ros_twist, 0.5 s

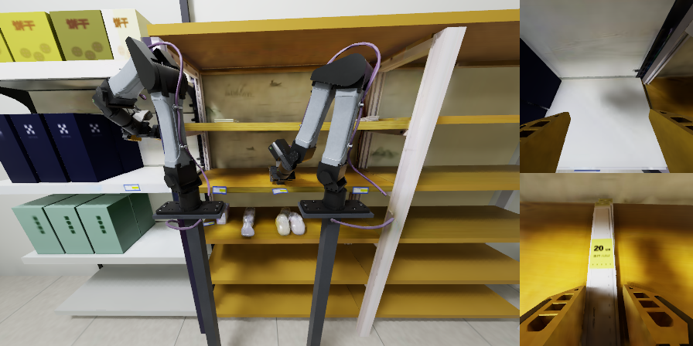R 255 -82 12, 80 11 -59, 12 -99 -1, 42. L 272 510 209, 83 0 -56, 1 -100 1, 93. Camera -445 -4 264, 95 2 -31, 1 -100 -2

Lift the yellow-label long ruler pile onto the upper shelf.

right_twist: {linear: {x: 0.000, y: 0.008, z: 0.002}, angular: {x: 0.03, y: -0.02, z: 0.04}}
right_gripper: {position: 0.000}
left_twist: {linear: {x: 0.000, y: 0.000, z: 0.000}, angular: {x: 0.00, y: 0.00, z: 0.00}}
left_gripper: {position: 0.093}
